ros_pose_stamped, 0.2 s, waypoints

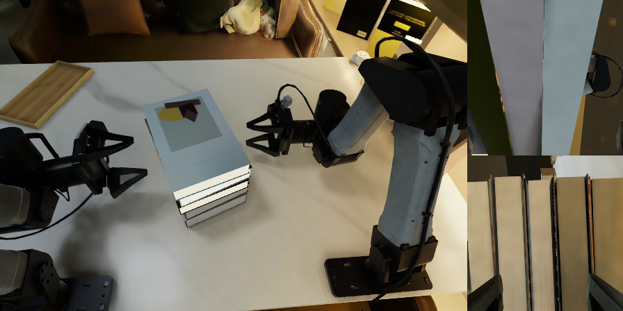R 312 -88 99, 3 100 -3, -2 -3 -100, 61. L 217 160 152, 21 -98 -1, 5 0 100, 98. Camera -81 -2 567, 58 -7 -81, -8 -100 3
right_pose: {position: {x: 0.3124, y: -0.0884, z: 0.0986}, orientation: {x: -0.718, y: 0.019, z: -0.003, w: 0.696}}
right_gripper: {position: 0.0609}
left_pose: {position: {x: 0.2165, y: 0.1603, z: 0.1522}, orientation: {x: 0.706, y: 0.091, z: 0.056, w: 0.700}}
left_gripper: {position: 0.0982}

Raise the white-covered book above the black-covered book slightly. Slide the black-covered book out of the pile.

right_pose: {position: {x: 0.3102, y: -0.0800, z: 0.0997}, orientation: {x: -0.709, y: -0.002, z: 0.014, w: 0.705}}
right_gripper: {position: 0.0600}
left_pose: {position: {x: 0.2096, y: 0.1556, z: 0.1575}, orientation: {x: 0.704, y: 0.064, z: 0.053, w: 0.705}}
